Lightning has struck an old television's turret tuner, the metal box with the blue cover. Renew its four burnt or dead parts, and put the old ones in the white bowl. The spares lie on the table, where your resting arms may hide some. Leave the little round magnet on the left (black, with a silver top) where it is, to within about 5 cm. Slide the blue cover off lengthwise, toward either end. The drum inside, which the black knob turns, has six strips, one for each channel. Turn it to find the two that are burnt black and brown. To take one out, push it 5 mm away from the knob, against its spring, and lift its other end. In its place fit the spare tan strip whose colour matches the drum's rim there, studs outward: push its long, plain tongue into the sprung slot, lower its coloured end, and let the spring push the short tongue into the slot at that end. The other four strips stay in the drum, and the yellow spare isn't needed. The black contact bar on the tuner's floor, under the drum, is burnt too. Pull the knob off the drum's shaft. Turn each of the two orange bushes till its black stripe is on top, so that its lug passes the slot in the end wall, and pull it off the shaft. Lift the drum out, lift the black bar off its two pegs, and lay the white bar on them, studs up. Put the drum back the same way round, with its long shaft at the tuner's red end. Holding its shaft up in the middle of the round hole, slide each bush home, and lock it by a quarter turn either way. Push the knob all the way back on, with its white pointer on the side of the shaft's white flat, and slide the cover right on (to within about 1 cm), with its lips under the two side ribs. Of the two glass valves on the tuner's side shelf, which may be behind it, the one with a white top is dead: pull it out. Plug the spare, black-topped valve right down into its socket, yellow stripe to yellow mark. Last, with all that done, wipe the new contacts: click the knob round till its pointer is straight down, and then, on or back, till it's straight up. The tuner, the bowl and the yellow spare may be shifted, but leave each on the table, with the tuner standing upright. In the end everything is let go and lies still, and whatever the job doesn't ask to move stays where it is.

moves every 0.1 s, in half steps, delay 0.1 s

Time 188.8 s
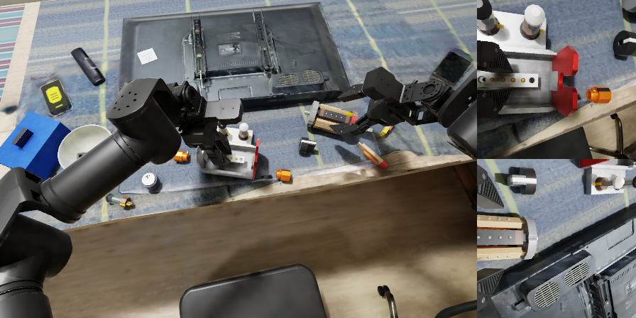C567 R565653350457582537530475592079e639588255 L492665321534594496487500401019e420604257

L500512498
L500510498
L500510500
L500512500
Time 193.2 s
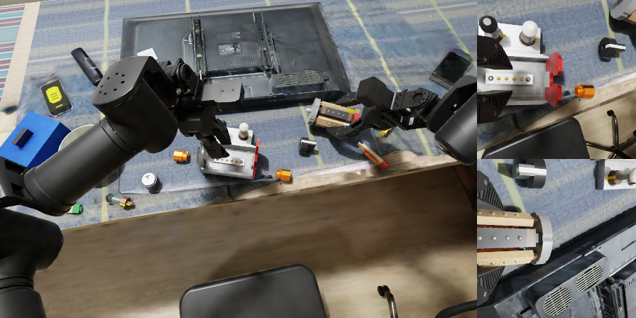C567 R565661352457583536530475592070e637591256 L492649321533594495487499401028e419597259

R420410479497492504490 L459448505502502500511
R418410478497492506490 L427464510502502500511
R419418476497492504490e467516541 L417484510500500502508
R419424476497492504490e460520546 L426492508502502502500
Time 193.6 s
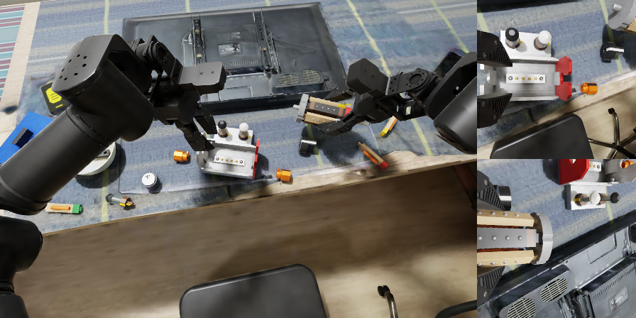C567 R552647346455584529527481595070e634591262 L482640321533594495486500401037e415592257

R408444470495492505490 L432506507e469484479
R406464468495492505490 L432516507500502502500e473486479
R399476463495492505490 L436550505
R401484463495492503490 L442578505500502502500
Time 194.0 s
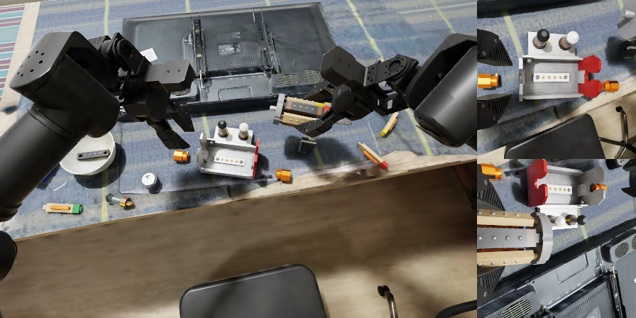C567 R535639339452585522523488597070e624595271 L468641323532595495484500401038e409590253

R401488463495492503490 L449594500
R403490463495492505490 L458590499500502502500
R410490467493492505490 L472564499
R418492470495494503490 L480540497
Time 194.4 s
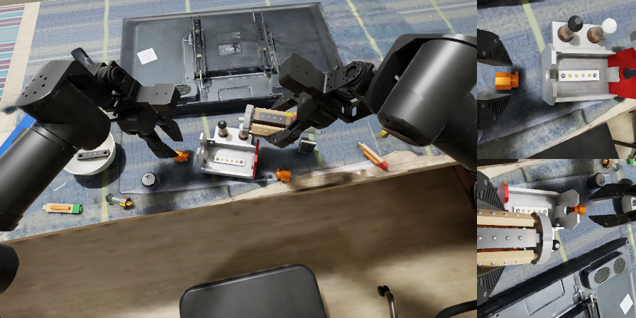C567 R516639330450585515518494598070e610599280 L459658324531595495483500401038e407596250

R421492473495496503490 L492518501
R420494468495494503490e441500525 L496510499
R425494473495494503490e452488522
R431494476495494503490
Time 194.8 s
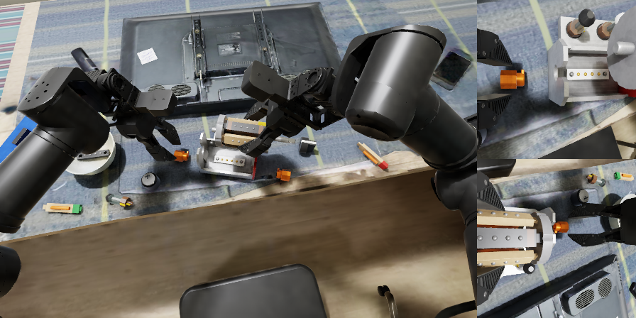C567 R500639324448585509515498599070e598602286 L457661324530595495483500401038e407597249

R458500487
R481508493 Le500488502
R496508501e510486502 Le500488502
R496500501e510482504 L496498499
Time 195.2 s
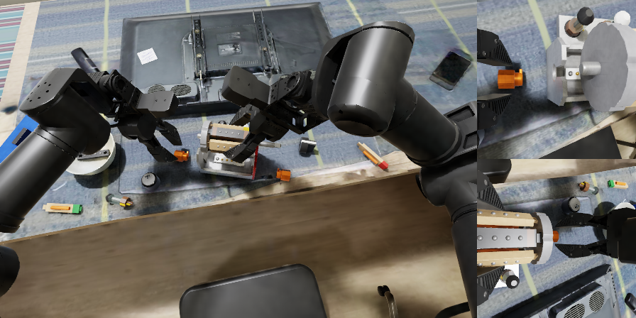C567 R493640320447585506513501599070e592602287 L457662324531595495483500402038e407596249

R503494509
R499494506
R497494504
R497494504
R497494504
R497494504
R497494504 L500516502498498500500
R497496504 L500534502496494501500
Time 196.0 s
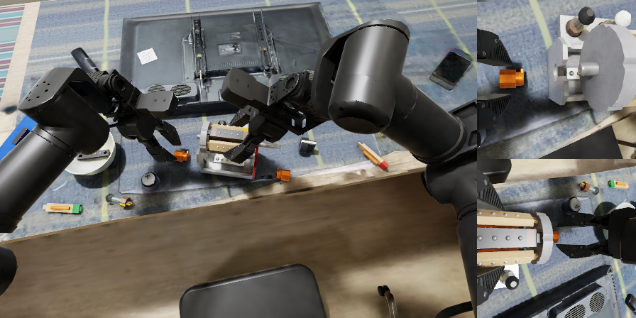C567 R493640321447585507513500599070e593600288 L457662324530595495483500401038e407596249

L500536498
Re514474502 L500524498
Re518468503 L500518500
R507498505 L500518500
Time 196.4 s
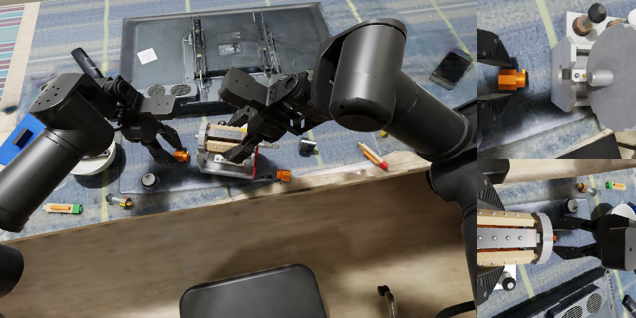C567 R492640321446584506513500599070e594598288 L457667324530595494485498401038e408598250

L500518498
L500516498
Re510478502 L502512498500502500461
Re510478502 L502506500500502500461
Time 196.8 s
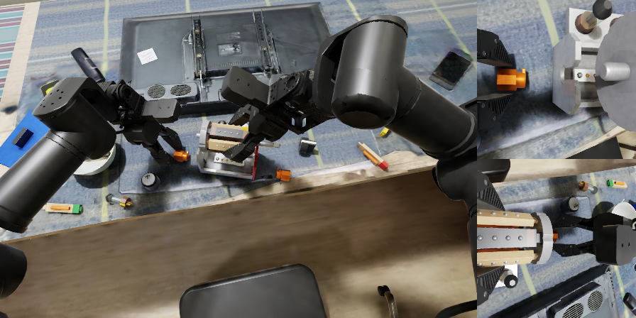C567 R493640321447584507513500599070e596595288 L457670324530595494485498401033e408599250

R503500507 L502502500500500500471
L500502500500500500472
L500502500500500500471
R496506501 L500490500
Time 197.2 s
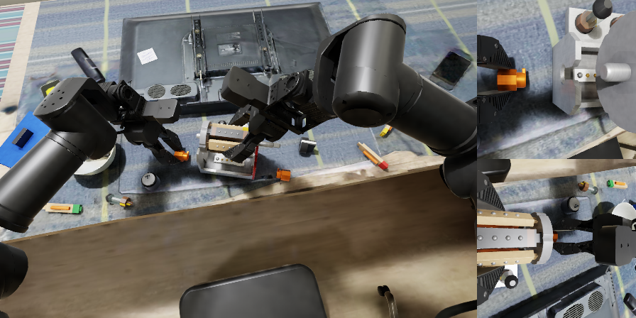C567 R493640321447585507513500599070e597593288 L457670324530595494485498401029e408599250

R493510503 L500476500
R496526499 L502468502504500499490
R498540498e509494497 L504468503511500498490
R503546496e513494496 L506478503525500496490
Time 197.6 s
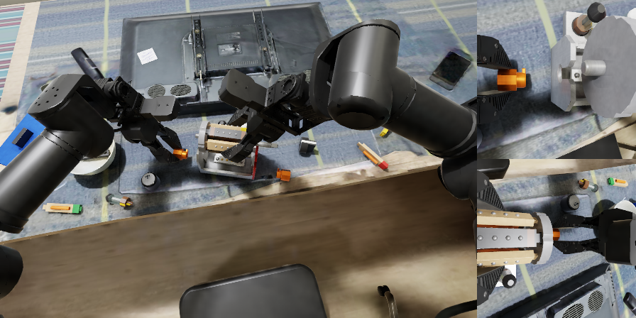C567 R492643321446584507513500599070e597594288 L457666324530595496485500401029e406598248

R506544501 L510484504537500494490
R504532503 L512492498546502493490
R503524496 L517494497550502492490
R502516498 L515494492550502492490
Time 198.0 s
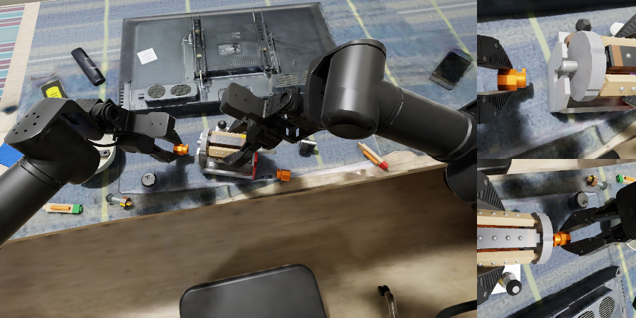C567 R492650321447584507513500599070e599595287 L458663326534591525487531406029e397598236

R500516498 L518494491550502494490e467522419
R500518500 L518496491548502494490e474522425
R500518498e502496500 L520498491548502492490
R502522498e502498500 L515498492550502492490
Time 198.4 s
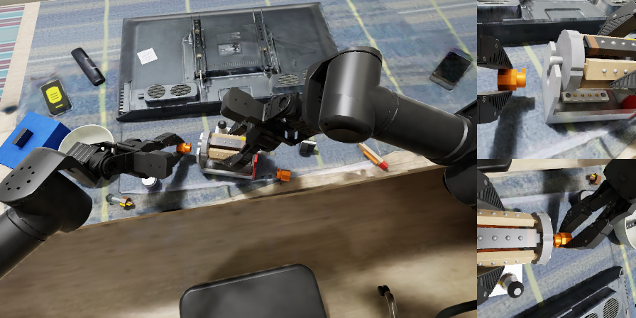C567 R492653321447584507513500599070e599596287 L460661327538573558489565425029e390601220

R504524501 L518500491548502492490
R502528500 L516504489546502493490
R502528498 L514504488548502494490
R502524498 L514504490548502492490
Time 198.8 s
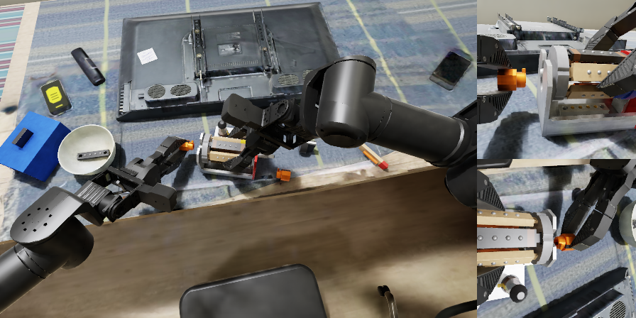C567 R492659321447584507513500599070e600597286 L463657328541538583494592461029e388604210

R502518498 L514508490546500492490
R502510500 L511510494539500494490
R502506500 L511510494535500496490e519546497
R502502502 L504506499525500496490e515538496
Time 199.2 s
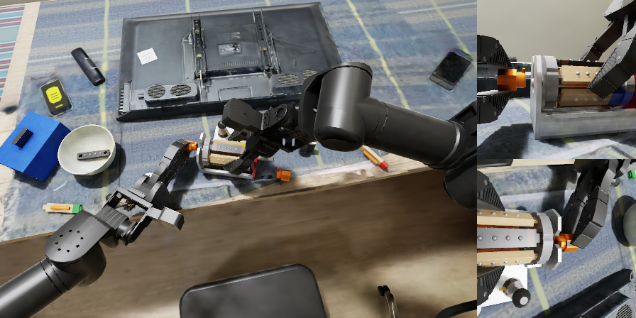C567 R492660321447584507513500599070e600598286 L465656327543510590498599490029e389609208

L500510498513498496490
L500500502506500499490
hold
hold
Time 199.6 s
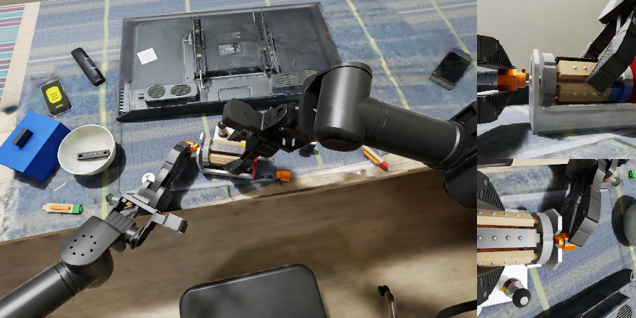C567 R492661321447584507513500599070e600598286 L466657327543501590500600499029e391613208

hold
hold
R502502500 L502500498
R502504500 L505502497500498500490
L505504495
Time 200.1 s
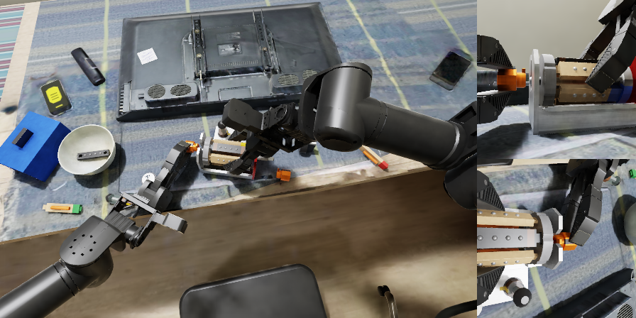C567 R492661321447584507513500599070e600598286 L466657327543501590500600500029e391613208

L507506493
L507506495
L511504496
L511502496
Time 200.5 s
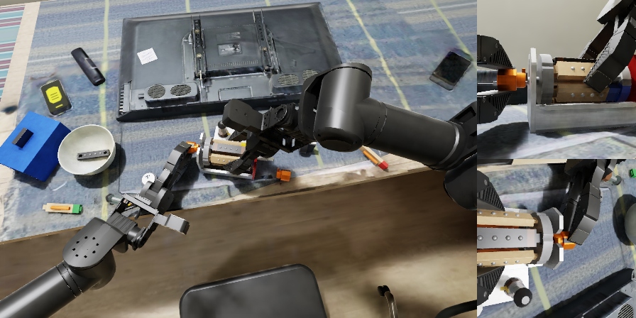C567 R492661321447584507513500599070e600598286 L467658326542501591500600500029e391614208

L511504496
L511502496
L513502496
L513502496
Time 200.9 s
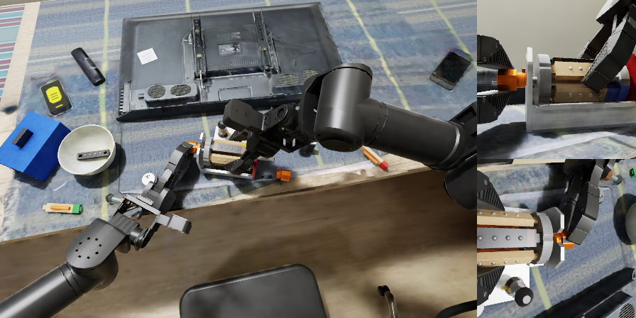C567 R492661321447585507513500599070e600598286 L468658326542501591499600500029e392614208

L511502496
R496498499 L511502494
R496498499 L511502494
L511502494
L511502496
R496498499 L511502496
L509500495
R496498497 L507500493
R496498497 L504500490
L506500491
L505500493
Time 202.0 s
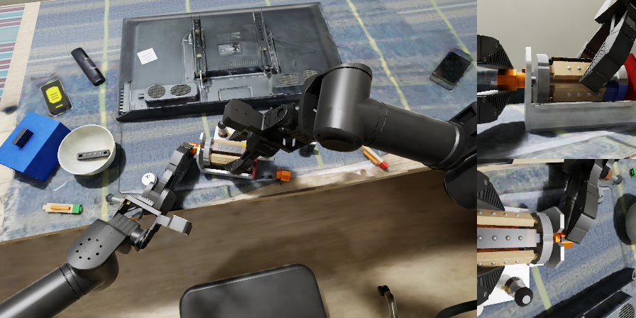C567 R492661321447584507513500599070e600598286 L468658326542501591499600499029e392614208

L503500496
hold
L504500499
L504500499
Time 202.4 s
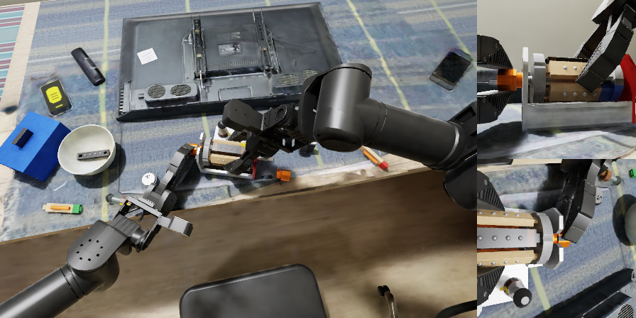C567 R492661321447584507513500599070e600598286 L469658325542501591500600499029e392614208

L504500499
hold
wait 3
L504500499
L508500499
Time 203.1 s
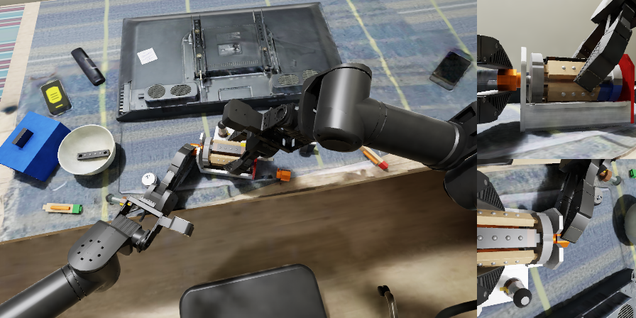C567 R492661321447584507513500599070e600598286 L469658325542501591500600499029e392615208

L510500500
L508500499
R500500500500500498514 L502502500486500502490
R500500500500500498508 L500502500473500504490
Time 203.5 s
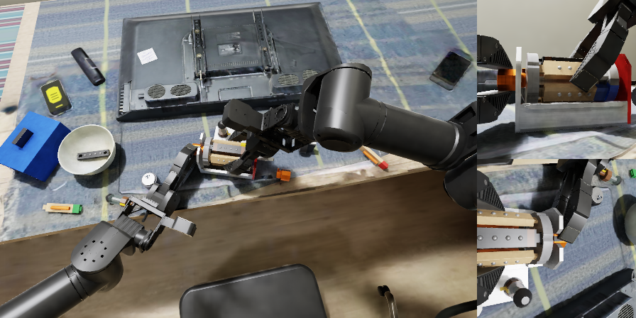C567 R492661321447585507513500599070e600598286 L471658325542503591499600497029e392615208

R498500500500500500506 L500500500467500505490
R500506498 L500500500463500504490
R501476496 L498500500459500505490
R501446494 L498502498457500505490
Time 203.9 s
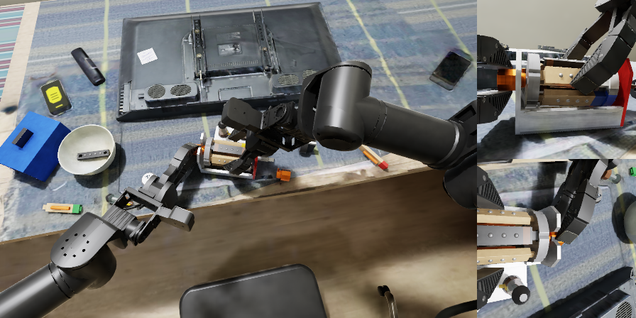C567 R492660322448585508513499599077e599597286 L471658325542527587496596472029e390610209

R498428500 L498502500455500505490
R498432500 L498502500452500506490
R503448496 L498502500452500506490
R509462495 L498502500450500506490e518512548
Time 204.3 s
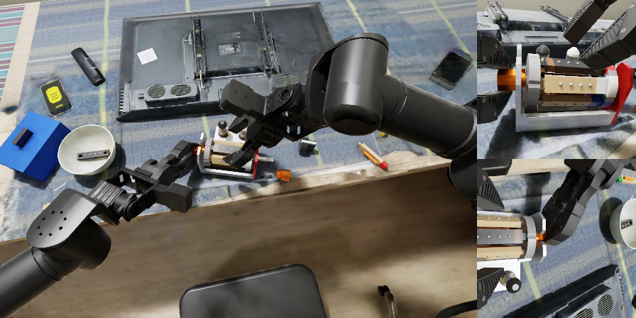C567 R492647322447585508513499599077e600592288 L471659325540557572493580441029e390607215

R545484485498500498491 L498504500450498506490e525514557
R577496478499500496491 L498504500451498504490
R596504474497502493483 L498504500451500504490
R599506468497502491487 L498504500451498504490
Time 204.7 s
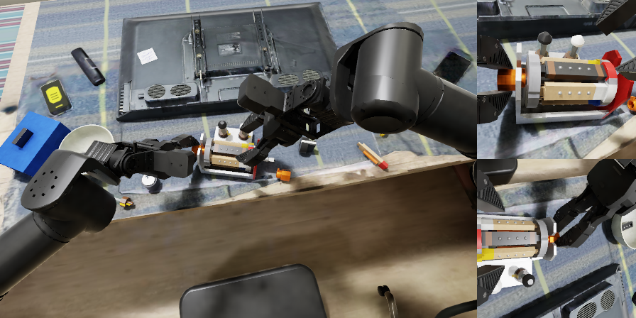C567 R503642319449585508513499599069e607589285 L471659324537580547489554416029e395608227

R601508468497500491482 L498506500452498506490
R601508468497500493488e580476445 L498506500454500507490
R592514473499502494483 L498506500457498505490
R583524475499502494487 L498506498459498505490e551492559
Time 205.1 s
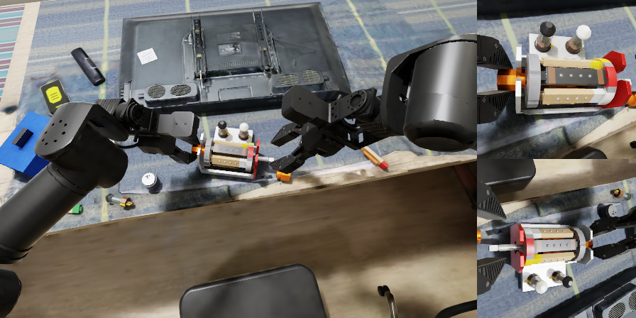C567 R523642313453588507514499599050e622585275 L471659324534593517488522403029e404605242

R556546479497500495492 L498506498463498504490e550492553
R537566484 L498506498465498502490
R517576483 L498506498479500503490
R508576487 L498506500494500501490
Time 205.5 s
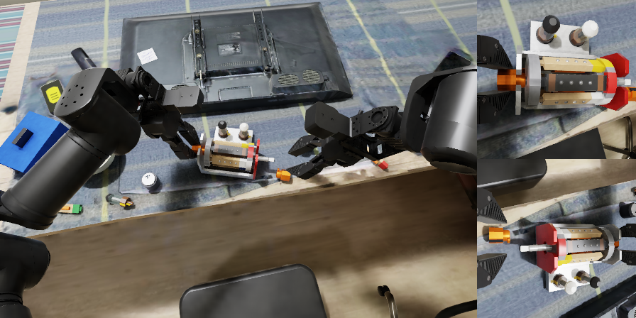C567 R532651312454589508515498599041e630585267 L471659323531595494488498401029e413603252

R502558488 L498506498
R504540488 L498506498e494484501
R503520492 L498506498e494484501
R503512492 L496506497
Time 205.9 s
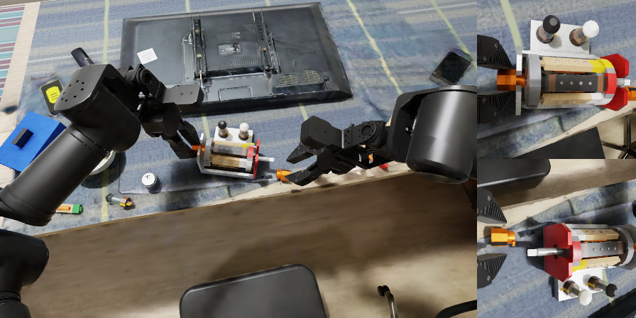C567 R533659311455589507514499599041e631588266 L471659323531595493488496401029e413601253

R503508496 L498506498
R503508494 L498506498
R501508494 L498506498
R501508494 L498506498
R501508494 L498506498
R501508492 L498506498
R501506492 L498506498
R501506494 L498506498
R501506494 L498506498
R501506492 L498506498
R501506494 L498506498
R501506494 L498506498
R501506494 L498506498
R501506494 L498506498
R501506494 L498506498
R501506494 L498506498
R501504496 L498506498
R501504496 L498506498
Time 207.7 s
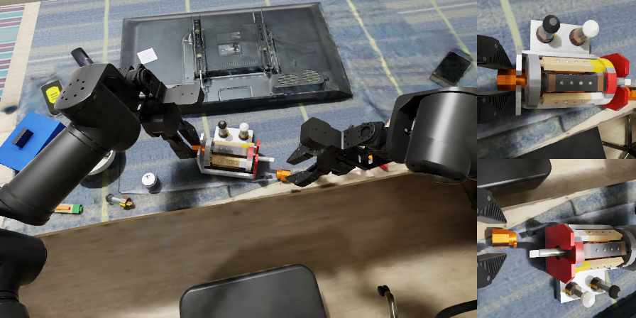C567 R533660310455589507514500599041e631588266 L471659323531595493488497401029e413600253

L498506498
L498506498
L498506498
L498506498
L498506498
L498506498
L498506498
R500518502 L498506498
R500536502498498500500 L498506498
R502534500 L498506498
R500522498 L498506498
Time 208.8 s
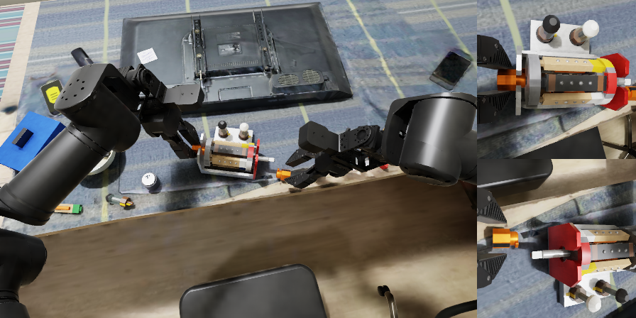C567 R533665310455589506514501599041e631589266 L471659324531595493488497401029e413600253

R500516500 L498506498
R500516502 L498506498
R500516502 L498506498
R500516502 L498506498
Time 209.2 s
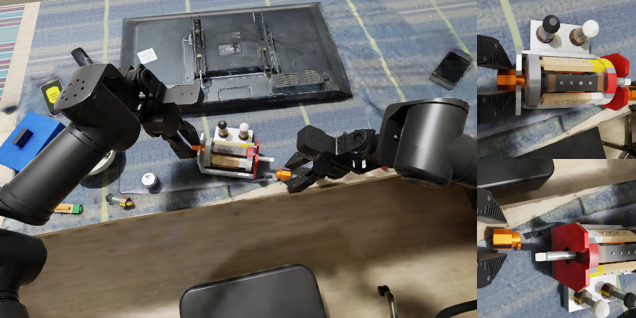C567 R533668310455589505514501599041e631591266 L471659324531595493488497401029e413600253

R500510500500500500460 L498506498
R500504500500500500460 L498506498
R500500502500500500470 L498506498
R500500502500500500471 L498506498
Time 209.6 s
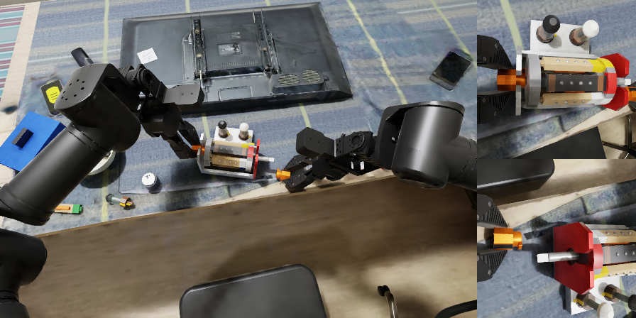C567 R533670310455589505514501599029e631591266 L471659324531595493488497401029e413600253

R500500502500500500471 L498506498
R500500502500500500471 L498506498
R500486502 L498506498
R500474502 L498506498
R497466506506500501490 L498506498
R499468506510500500490 L498506498
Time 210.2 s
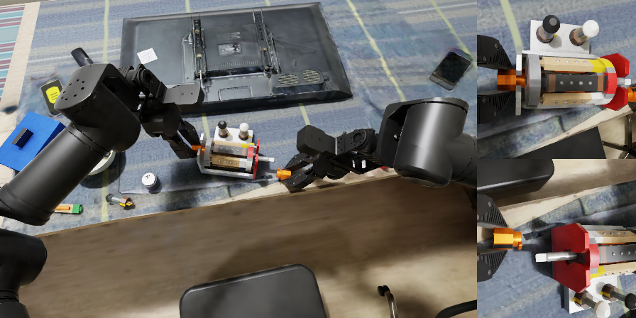C567 R533667310455589505514501599029e631590266 L471659324531595493488497401029e413600253

R501476508525500496490 L498506498
R500480514539500494490 L498506498
R499486508546498493490 L498506498
R501490508550498492490 L498506498
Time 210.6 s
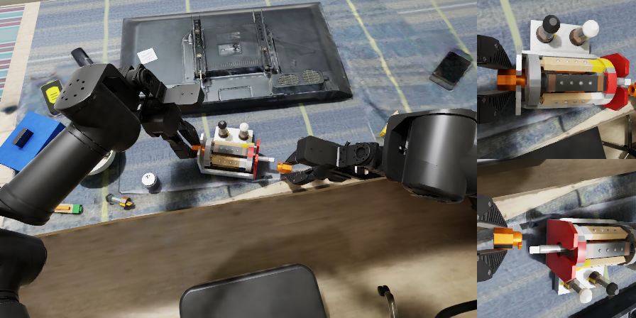C567 R533662313458587526514478597029e632590264 L471659324531595493488497401029e413600253

R499496504550498492490e505530485 L498506498
R498498502550496492490e500538488 L498506498
R494498497544496493490 L498506498
R497502495536498494490 L498506498
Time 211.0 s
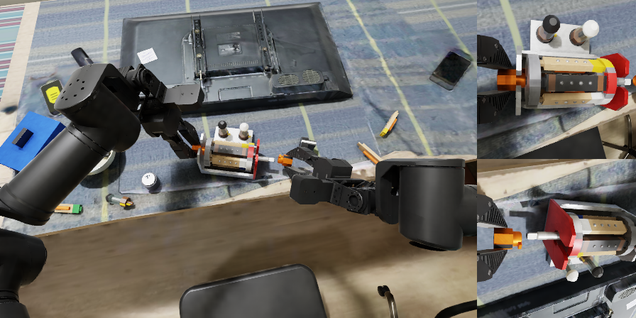C567 R533659318462572558511442581029e633594261 L471659324531595493488497401029e413600253

R497504495523498496490 L498506498
R497506493512498498490 L498506498
R498500498506500499490 L498506498
R499502496 L498506498
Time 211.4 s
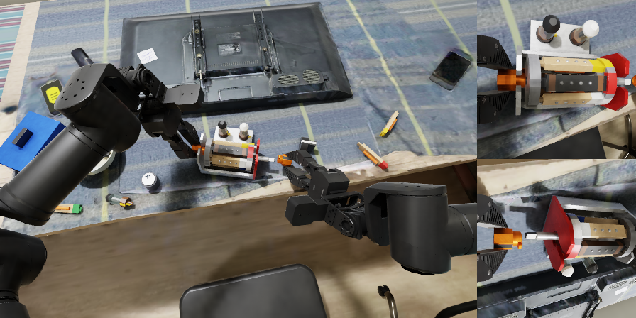C567 R533660318463563568509429570029e632598261 L471659324531595493488497401029e413600253

L498506498
L498506498
L498506498
L498506498
L498506498
L498506498
R498500500500498500490 L498506498
R496502501 L498506498
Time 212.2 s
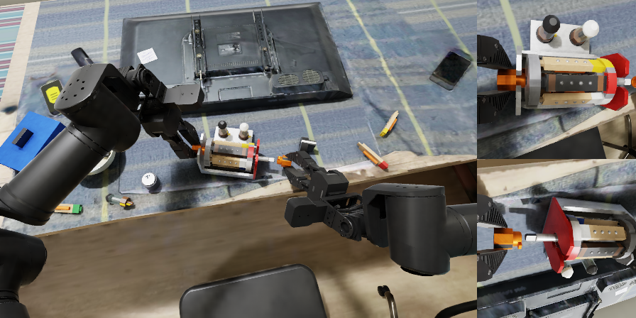C567 R533660317463563568509429570029e632599261 L471659324531595493488497401029e413600253

R496502501500496500490 L498506498
R494504501 L498506498
R491502503 L498506498
R483500503 L498506498
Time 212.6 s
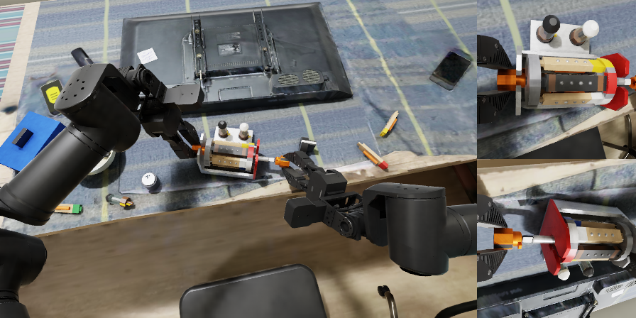C567 R531660317462563567507429570029e632599262 L471659324531595493488497401029e413600253

R479498505 L498506498
R479498505 L498506498
R481498505 L498506498
R481498505 L498506498
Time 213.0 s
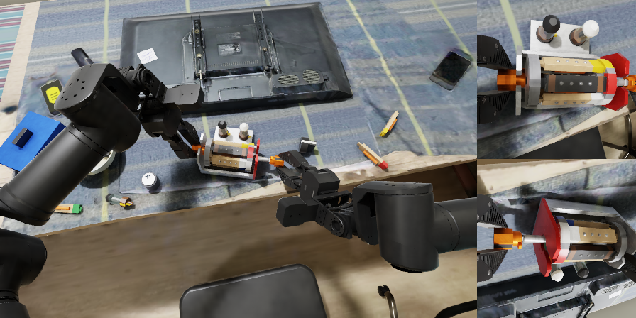C567 R527660318462563567507429570029e628602265 L471659324531595493488497401029e413600253

R479490505 L498506498
R475480506e475500526 L498506498
R476482508e478496525 L498506498
R482488511 L498506498
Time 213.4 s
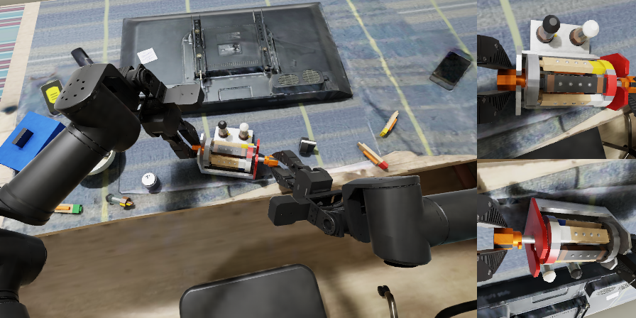C567 R523659318462564567507430571029e623603269 L471659324531595493488497401029e413600253

R487500504 L498506498
R485500504 L498506498
R487498504 L498506498
R489496504e489490514 L498506498
